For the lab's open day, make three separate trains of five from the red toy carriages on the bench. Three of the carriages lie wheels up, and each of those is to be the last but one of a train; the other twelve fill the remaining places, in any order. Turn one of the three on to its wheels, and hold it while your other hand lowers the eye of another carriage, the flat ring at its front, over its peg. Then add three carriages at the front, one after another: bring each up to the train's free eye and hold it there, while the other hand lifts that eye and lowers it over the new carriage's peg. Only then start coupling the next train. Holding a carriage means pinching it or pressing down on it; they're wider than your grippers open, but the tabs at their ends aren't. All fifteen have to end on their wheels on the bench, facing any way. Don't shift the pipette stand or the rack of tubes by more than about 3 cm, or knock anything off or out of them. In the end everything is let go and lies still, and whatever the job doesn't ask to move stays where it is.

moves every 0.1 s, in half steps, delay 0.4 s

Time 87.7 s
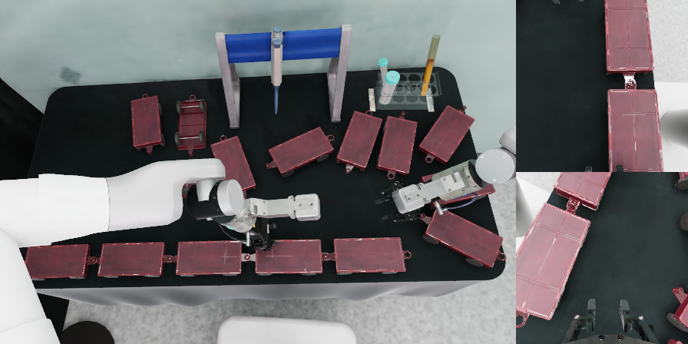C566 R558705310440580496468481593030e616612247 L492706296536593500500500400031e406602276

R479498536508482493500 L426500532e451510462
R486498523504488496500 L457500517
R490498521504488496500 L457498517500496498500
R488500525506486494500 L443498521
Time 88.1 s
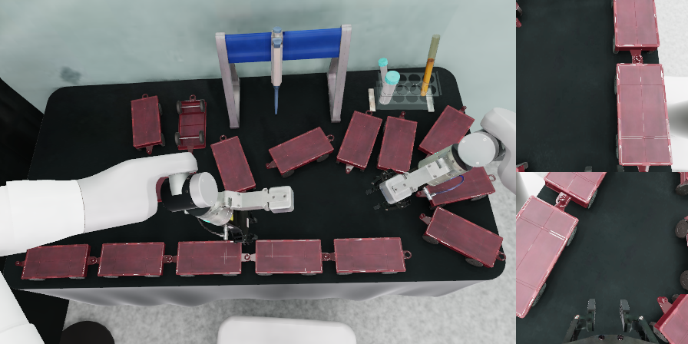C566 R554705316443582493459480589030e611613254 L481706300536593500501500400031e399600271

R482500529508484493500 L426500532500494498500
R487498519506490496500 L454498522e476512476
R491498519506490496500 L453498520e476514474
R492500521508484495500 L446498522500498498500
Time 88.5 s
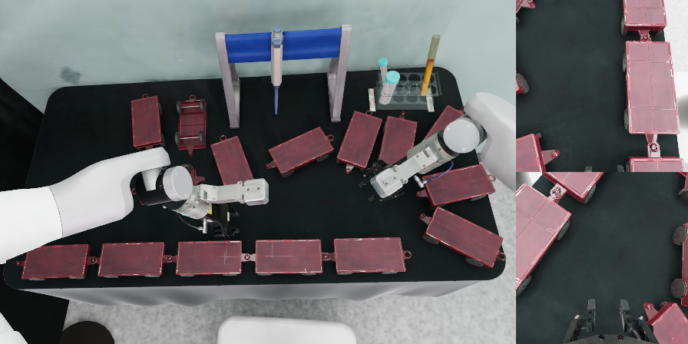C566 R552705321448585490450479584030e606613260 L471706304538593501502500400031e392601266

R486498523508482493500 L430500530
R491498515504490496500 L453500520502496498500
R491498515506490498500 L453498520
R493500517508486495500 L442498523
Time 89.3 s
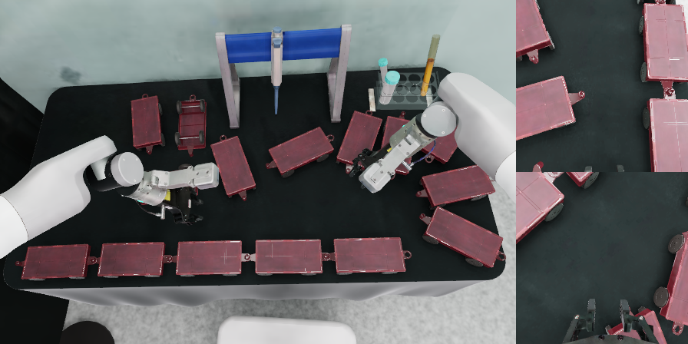C566 R547705328456589488433476571030e597613267 L449706312540592502505500400031e384603257

R489500513508484495500 L426500530502494498500
R493498511506490498500 L453502518
R497500510506490498500 L455502518
R497500510508486497500 L443500521500498496500
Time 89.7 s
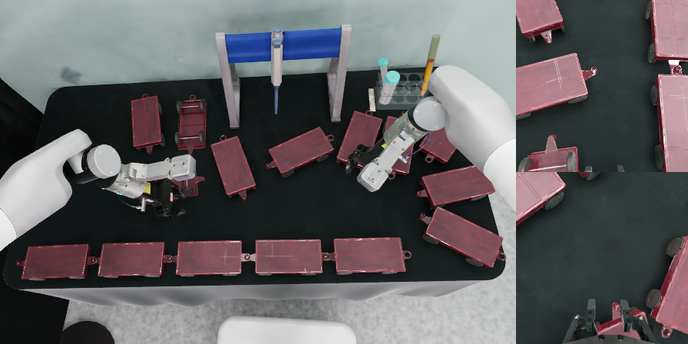C566 R546705331459590488426475563030e593614269 L439706317541591502505500400031e382604254

R493500513508484497500 L428500530500496496500
R495500508504490498500 L455500520
R496502506504494498500 L459500519502496498500
R498504504504492498500 L455498520502496494500e500516502
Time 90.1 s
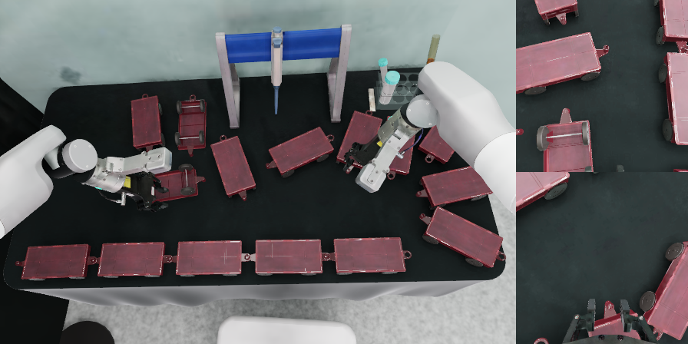C566 R545705333462592489420474555030e590614271 L428706321543590503507500400031e381605253

R498504502504492500500 L446500522502494496500
R498504504504494500500 L457502519502494496500
L475500512
R498504500500496500500 L483504509500498498500
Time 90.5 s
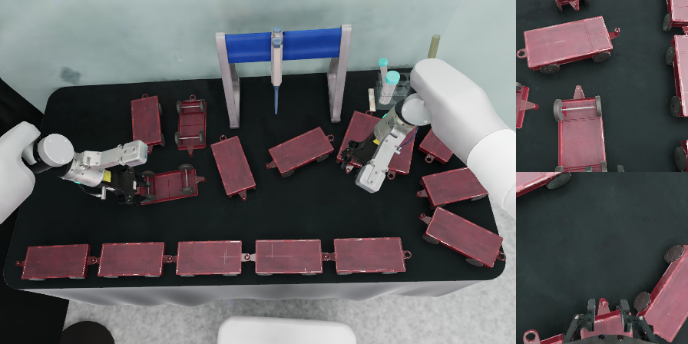C566 R544705335464593489416473548030e588614272 L417706325545589504509500400031e382606254

R498504502 L485504511500498496500
R498506502502498498500 L485506509
R498504500 L487506507500498496500
R498502500502496500500 L491504507
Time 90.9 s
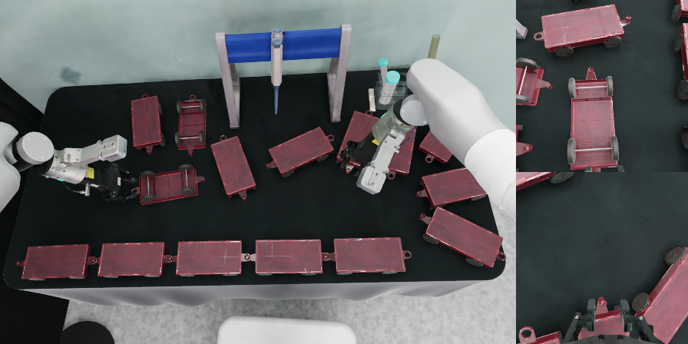C566 R544705335465593490414472544030e588614272 L409706327547588506512500401031e382609255

R502502502 L489506507502496498500
R502502502 L493504509
R500504500 L494502506
R498504502502498500500 L498500504
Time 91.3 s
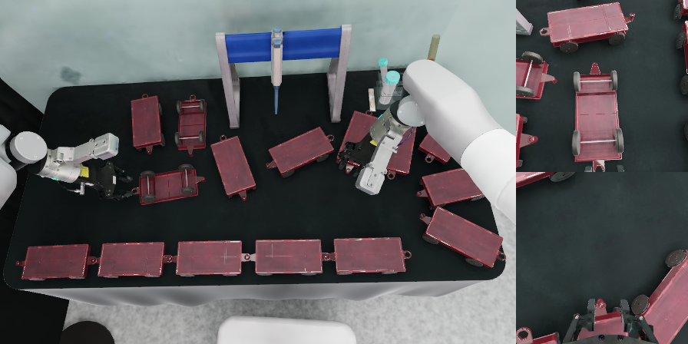C566 R543706335466593490413473542030e587614273 L405707329549587506513500401031e384611256

R498506502502496500500 L504498502
R498504500 L504498502
L504498502
L504498502
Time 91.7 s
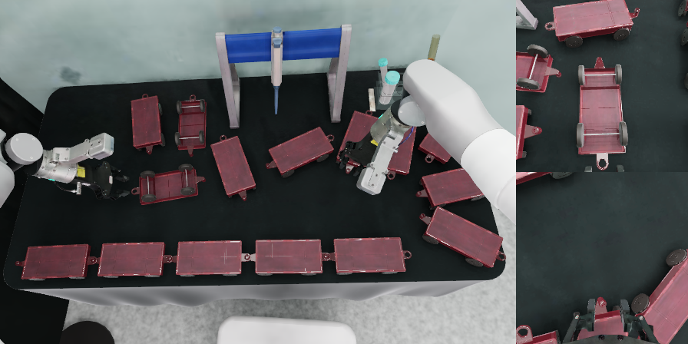C566 R543707336466593490413472541030e587614273 L403708330549587507515500401031e384612257

L504498502
hold
hold
hold
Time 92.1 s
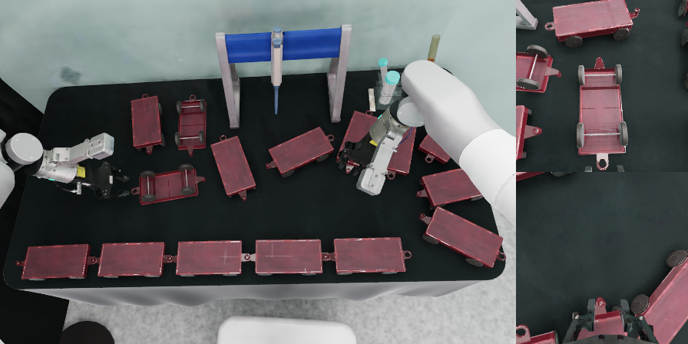C566 R543707336466593490413472540030e586614273 L403708330549587507515500401031e384612257

hold
R500510502 L502520502
R502520502 L504538502
R502516500 L502532498
R502512500 L502528498
R500512502 L502530500
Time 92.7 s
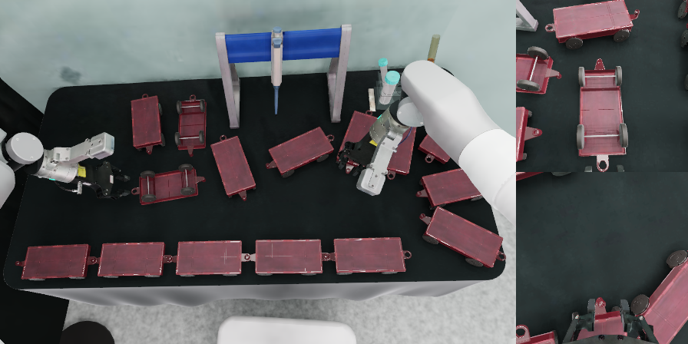C566 R543707336466593491413472540030e586615273 L404708330549587508515501401031e384612257

R500514502 L504532498
R500508502 L502520498
R500508502 L502516498
R500510502 L502516500
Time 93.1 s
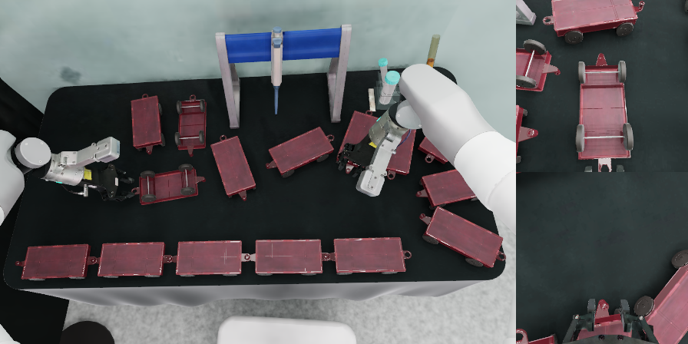C566 R543710337466593491413472540030e585617273 L405714330549587508515501401031e386615259

R500512500 L502516500
R502512502 L502510500
R502512502 L500504500
R502512502
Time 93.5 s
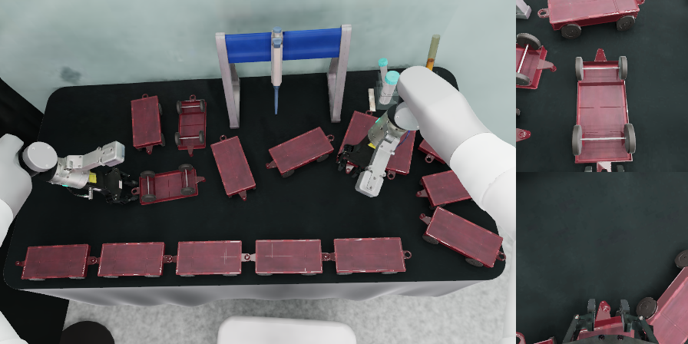C566 R543712337466593490413472540030e583618274 L405718330549587508515500401031e388618260

R500512500
R500506500
hold
hold
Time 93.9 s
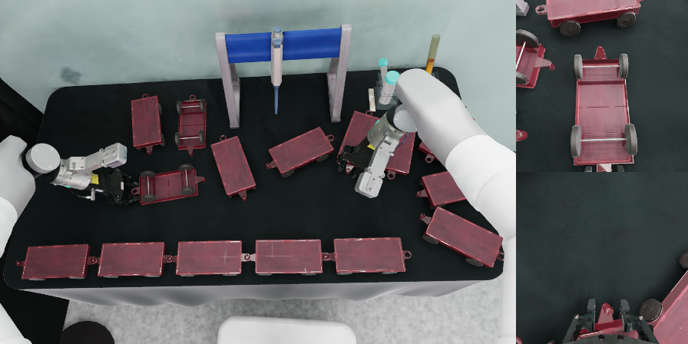C566 R544714337466593490413472540030e582620274 L405720330549587508515500401031e389619261

hold
R500500500500500500469 L500500500500500498469
R500500500500500500469 L500500500500500498469
R500500500500500500481 L498502500500500500481
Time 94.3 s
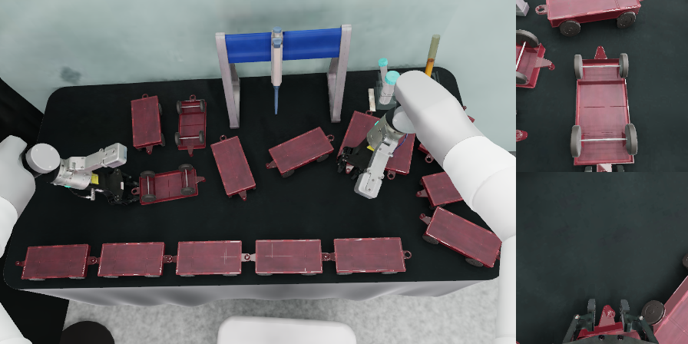C566 R544716337466593490413472540030e581621274 L405720330549587508515500401031e389619261

R500500500500500500487 L500502498500500500483
R500500500500500500487 L500502498500500500483
R500500500500500500487 L500502498500500500483
R500478500 L494482500498502506490
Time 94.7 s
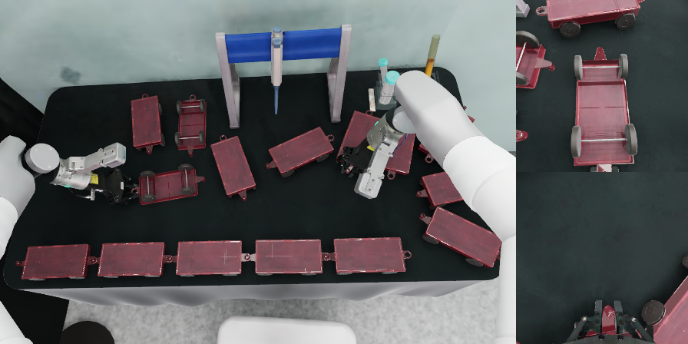C566 R544716337466593490412472540014e581621274 L405720330550586508515500401018e389619261

R500458500 L490462505497506512490
R498432504502504500490 L487448515498510520490
R494418502502508500490 L486448523500514526490
R478442500502520502490 L486444525500516530490
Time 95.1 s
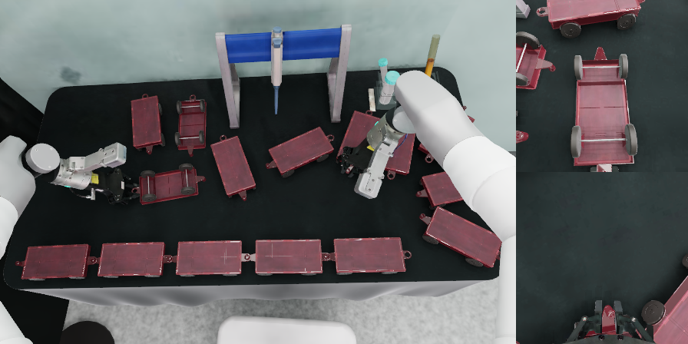C566 R544715337466593490412472539014e582620274 L406719330549587507514500401018e389618261

R465472495502532502490 L486440527499518532490
R461494485498534500490 L488438529501520532490
R461494485500532500490 L488440529503518532490
R459494487500534500490 L486444525503518534490
